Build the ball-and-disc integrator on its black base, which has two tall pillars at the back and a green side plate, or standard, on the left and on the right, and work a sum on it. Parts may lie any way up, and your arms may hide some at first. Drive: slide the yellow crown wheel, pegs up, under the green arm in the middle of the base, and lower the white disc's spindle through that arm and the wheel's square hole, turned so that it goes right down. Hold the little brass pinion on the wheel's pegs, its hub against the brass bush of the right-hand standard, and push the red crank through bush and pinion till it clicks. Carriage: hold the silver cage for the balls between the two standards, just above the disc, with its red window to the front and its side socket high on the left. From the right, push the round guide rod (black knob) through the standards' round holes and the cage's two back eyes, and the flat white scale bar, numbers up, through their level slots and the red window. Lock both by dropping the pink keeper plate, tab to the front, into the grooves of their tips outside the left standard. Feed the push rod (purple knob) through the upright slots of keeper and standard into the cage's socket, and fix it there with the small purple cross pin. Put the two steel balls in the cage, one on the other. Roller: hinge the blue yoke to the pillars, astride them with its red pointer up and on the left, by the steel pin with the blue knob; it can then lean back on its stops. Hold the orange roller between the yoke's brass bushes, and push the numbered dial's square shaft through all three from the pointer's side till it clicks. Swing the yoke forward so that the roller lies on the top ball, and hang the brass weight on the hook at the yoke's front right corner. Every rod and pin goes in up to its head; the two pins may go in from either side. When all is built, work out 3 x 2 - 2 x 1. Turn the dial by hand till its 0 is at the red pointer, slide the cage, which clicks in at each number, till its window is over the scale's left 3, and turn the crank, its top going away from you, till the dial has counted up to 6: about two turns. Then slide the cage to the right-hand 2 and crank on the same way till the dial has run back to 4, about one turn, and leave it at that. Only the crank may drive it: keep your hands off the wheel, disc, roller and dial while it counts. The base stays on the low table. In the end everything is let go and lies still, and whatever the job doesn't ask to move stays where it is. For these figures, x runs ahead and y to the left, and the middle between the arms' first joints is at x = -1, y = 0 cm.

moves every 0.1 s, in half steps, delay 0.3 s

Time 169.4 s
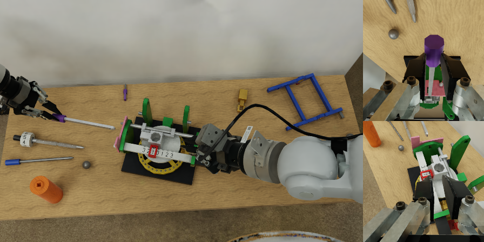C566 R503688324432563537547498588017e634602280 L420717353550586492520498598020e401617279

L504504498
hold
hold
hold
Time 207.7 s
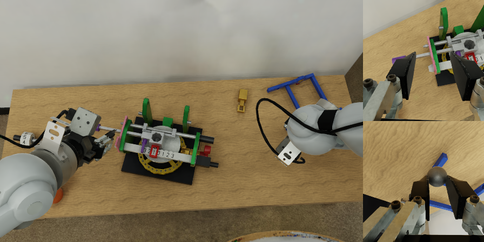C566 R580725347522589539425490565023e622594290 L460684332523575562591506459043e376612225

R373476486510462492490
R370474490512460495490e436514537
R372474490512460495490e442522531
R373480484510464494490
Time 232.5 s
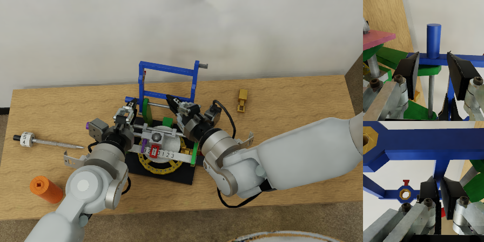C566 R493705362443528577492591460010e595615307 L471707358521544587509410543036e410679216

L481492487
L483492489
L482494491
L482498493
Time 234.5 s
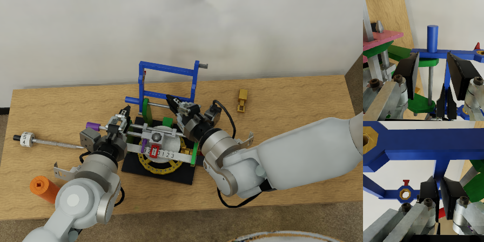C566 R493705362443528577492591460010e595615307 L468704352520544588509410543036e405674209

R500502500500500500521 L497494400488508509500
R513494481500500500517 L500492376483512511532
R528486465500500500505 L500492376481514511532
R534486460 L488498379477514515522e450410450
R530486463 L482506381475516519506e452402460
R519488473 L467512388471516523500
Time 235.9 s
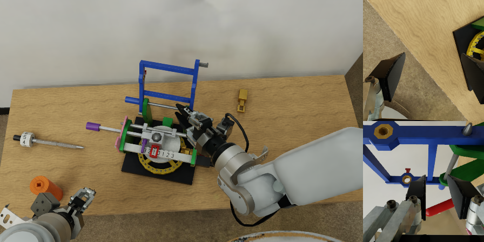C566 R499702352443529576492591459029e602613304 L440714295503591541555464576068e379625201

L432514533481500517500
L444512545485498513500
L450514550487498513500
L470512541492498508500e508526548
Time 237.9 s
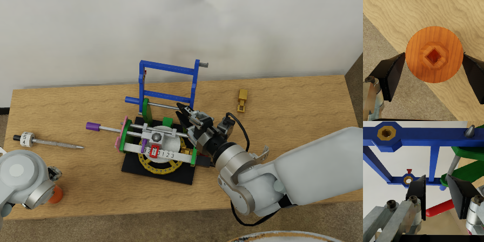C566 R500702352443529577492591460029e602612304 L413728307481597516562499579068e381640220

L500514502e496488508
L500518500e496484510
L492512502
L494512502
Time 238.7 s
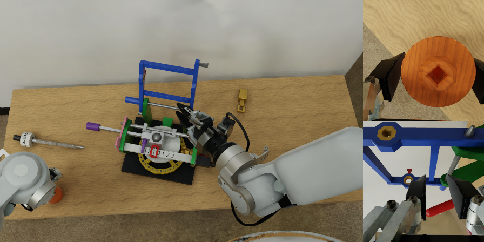C566 R500702352443529577492591460029e602612304 L412733308481597516562499579057e381638222

L502500500500500500460
L500502500500500500460
L500500500
L500500498
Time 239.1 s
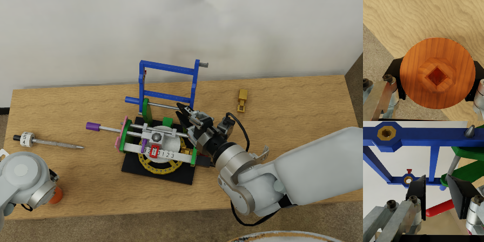C566 R500702352443529577492591460029e603612304 L412733308481597516562499579048e381638222

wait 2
R496476458484490509539 L500472500
R492452418469478519539 L502442500
R489436399465474524528 L529424515512512491490
R487438397465474522509 L557424525523524481490
R489442403467476520500 L577436516527532477490
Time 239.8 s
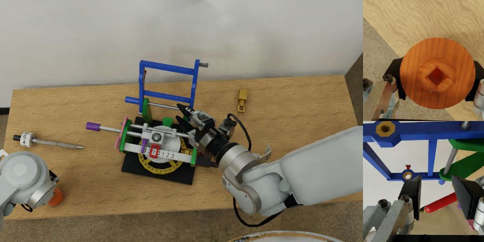C566 R500699347438532572490587452049e606608302 L412730306481597515561500579048e380636221

R488444409469476521500e565464443 L589444516529536475490
R492454426473480517500e554480451 L593446513529538473490
R495462442479486513500 L591446514529536473490
R494474460488490509500 L588450512529536475490
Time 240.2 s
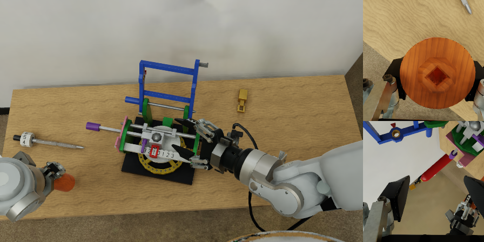C566 R497686325419536547488568428067e621595292 L428715312503593535574474562048e377620215

R495486474492494506500 L592452510527536473490
R497494486494498502500 L592454508527534473490
R498496492 L590452512529534473490
R498498496 L592454510527536473490
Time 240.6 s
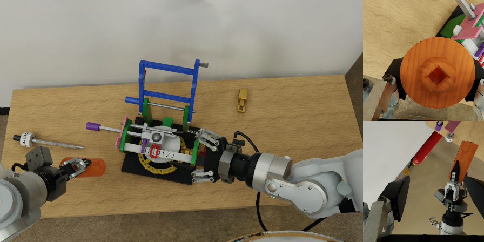C566 R496681317414534537489560421067e627592285 L445705316529582550579450536048e376606212

L587454516527534473490
R498500496 L585454518527532471490
R498500496 L583454518527532473490
L567462517523526477490
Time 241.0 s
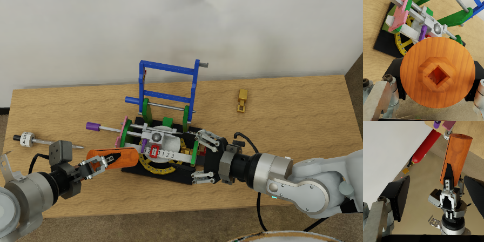C566 R496680316414535537489559420067e628592285 L468693319561558554570429498048e376608212

L555464519519520481490
L533476516513514489490
L521482513508508492490
L508488508506502496490
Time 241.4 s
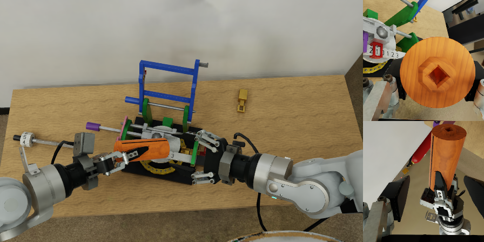C566 R496680316414535536489558419067e628592285 L483685321580538547554420473048e377621214

L502492504
L500496502
hold
L500496502
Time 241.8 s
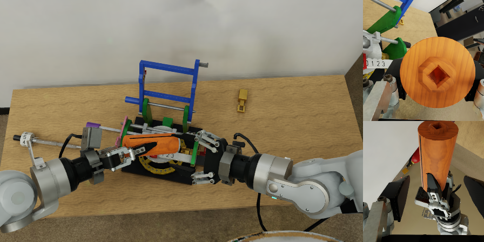C566 R496680316413535536489558419067e627592285 L486683322582534545550420468048e377626216

L500496502
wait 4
R481510511502498500500
R467516518
R469516523
R475512519500498498500
R479512515
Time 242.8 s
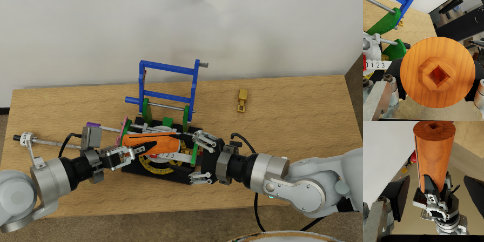C566 R494681316413535535490558419067e625592287 L486683322582533546550420468048e377626216

R481508515
R490506509
R492504510
R490504509
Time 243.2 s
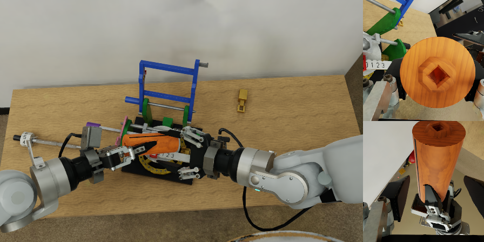C566 R488684319413536534492558419067e620594292 L486683322582533546550420468048e377626216

R488506509
R488506509e494516508
R490506509e496516506
R494502506502502502460
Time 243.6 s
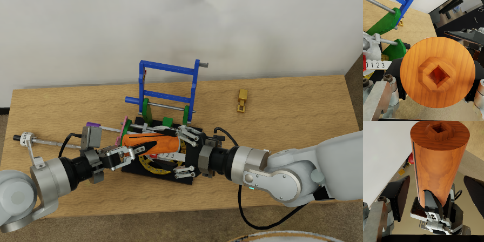C566 R486685320413535534492558419067e618595294 L486683322582533546550420468048e377626216

R498500504502500500460
R500502502500500500460
R500502502500500500460
R500502502500500500460
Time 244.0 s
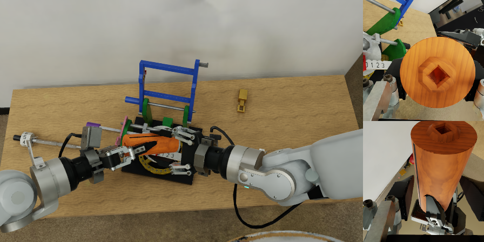C566 R484685321413535535491559420052e617597295 L486683322582533546550420468048e377626216

R500502502500500500460
hold
hold
hold
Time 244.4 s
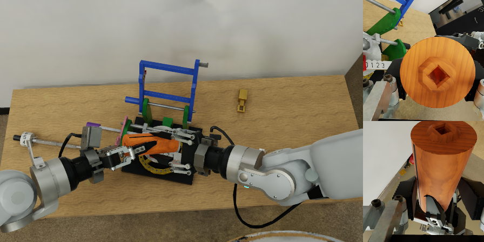C566 R484685321413535535491559420048e617597295 L486683322582533546550420468048e377626216

hold
L500500500500500500514
L500500500500500500512
L477490487500500500510
L453484476
L445486473
L453490476
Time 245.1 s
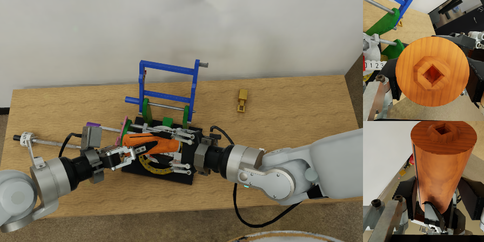C566 R484686321413535535491559420048e617598295 L485682322583533546550420467058e377624215

L467496482
L479502487
L490504492
L494506498
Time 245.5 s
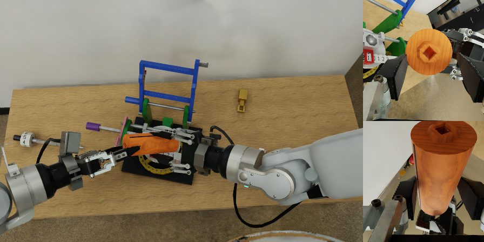C566 R484686321413535535491559420048e617598295 L476677317583533546550420467059e376610212

L498504498
L498504498
L498506498
L496506500
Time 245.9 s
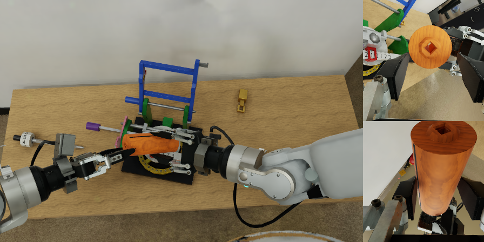C566 R484686321413535535491559420048e617598295 L475677316583533546550420467059e376606212

L498504500
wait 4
R505498526510512491490 L464498534486488503500
R511496555521526479490 L431494569472474507500
R505486558523528477490 L410492586471468511478
R501482554523526479490 L410498578471468511478
R501486552523524479490 L415506566472470509484
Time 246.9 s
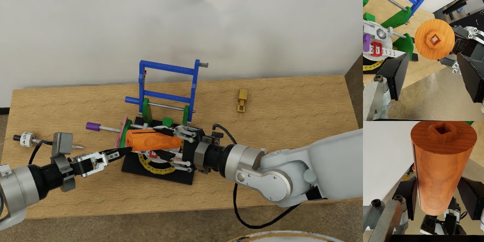C566 R487687328421539547488565425048e614597297 L468679322577541549554418483059e376607212

R502488550521524481490e459522524 L419506560472472509500
R504492548519524481490e455524526 L421510552472472509500
R503492552519524483490 L425508550476472507500
R502492550519520483490 L430512545476474507500
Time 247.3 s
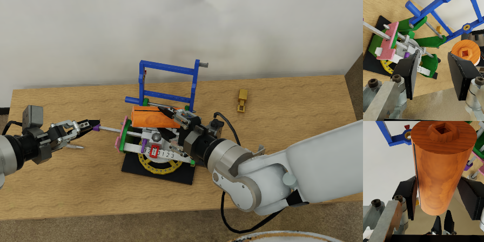C566 R489685340439541568487579440048e605597302 L450682335562559552561422516037e376611213

R504494548519520483490e431504525 L432514541476474507500
R502498542515518487490e429494523 L436514537480476505500
R502502536515514487490 L440516533482476505500
R507510530510512491490 L434524531476474505500
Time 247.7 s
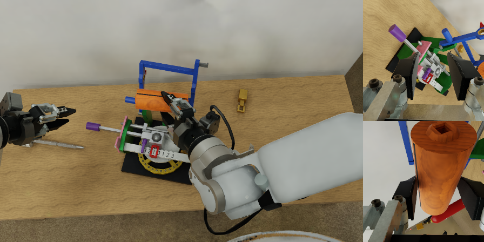C566 R491684350457539582489587453048e595602306 L435687342547573549560432543037e377622218

R501520520506508494490e451496510 L431530529472472505500e521566555
R499518512e452482508 L418538530470468507500e527566563
R500516510 L417542528470466507500
R504512508 L415546524468466508500
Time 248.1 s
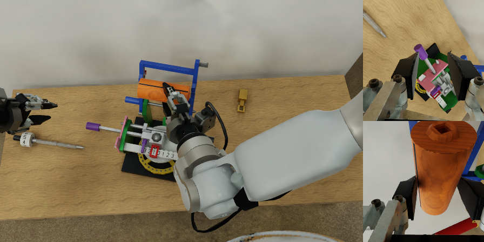C566 R492685355466536587491591459048e586603309 L422692346536582543554443562037e379631225

R500508504 L415554516468466508500
R498504502e482486501 L417558510468466506500
Re480482501 L418560504468468506500
R500496504 L422562498470468507500
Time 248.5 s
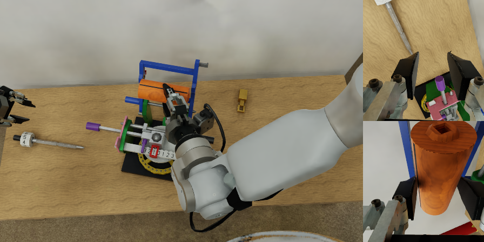C566 R492688356467535588492592461048e580601310 L405702350521593529539465585037e385641239

R502496506 L426566492470468507500
R500498504 L439558487474474507500
L449548485480480505500
L467532488488488503500
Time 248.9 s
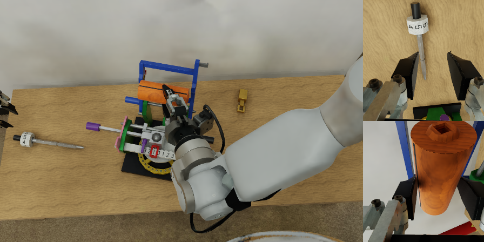C566 R492689356467535588492592460048e578600310 L387717349511599508517490598037e391643254

L478520493492492502500
Re492490500 L492506500
Re492490500
hold
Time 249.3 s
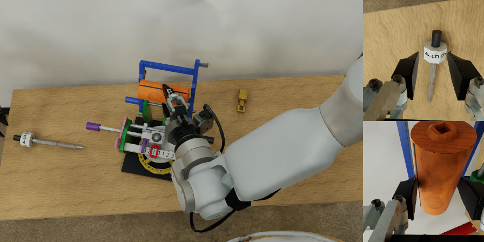C566 R492689356467535588492592461048e578599310 L380725347508600499507501600037e394641261

L502498504
L502498504
hold
hold
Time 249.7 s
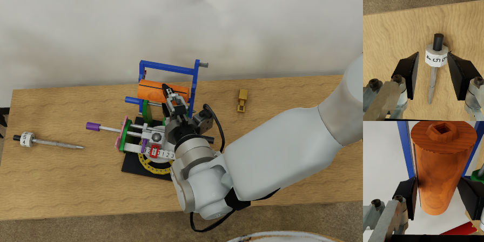C566 R491689356467535588492592461048e577598310 L379725346508600498506502600037e395640262

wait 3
L502524504502504494500
L504546508502506490500
L500536502500502492500
L500532500500500494500
L500534502502502494500e523524515
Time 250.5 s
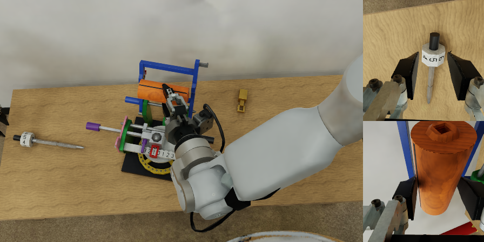C566 R492689356467535588492592461048e577598310 L379728348510599499509500600037e396641263

L502534502500502494500e525526515
L508530500500500494500
L502524498
L500518498
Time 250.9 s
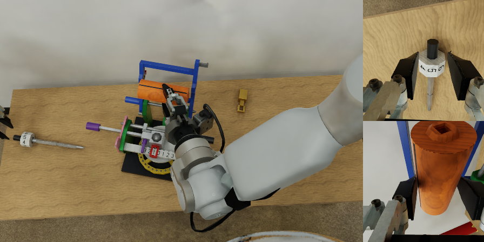C566 R492689356467535588492592461048e577598310 L379734349514599499512499599037e399644266

L502514498
L502512498
L502516498
L502518496
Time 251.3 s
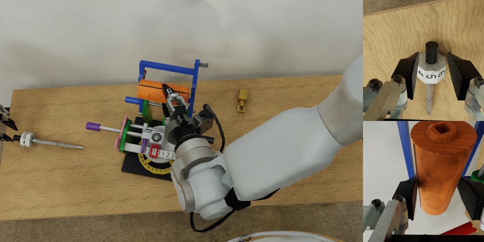C566 R492689356467535588492592461048e577598310 L380739349516599500512498599037e402646268

L502518496
L500514496e510512504
L500508496500500500464e508510502
L504502500500498498464
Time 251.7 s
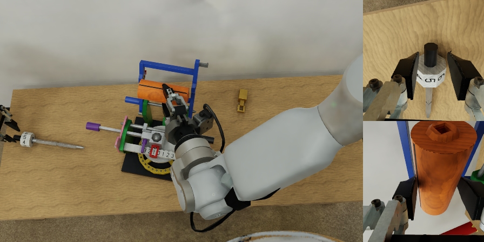C566 R492689356467535588492592461048e577598310 L381741349516599500512498599037e403647268

L500500500500500498476
L500500500500500498486
L500500500500500500486
L500500500500500500486
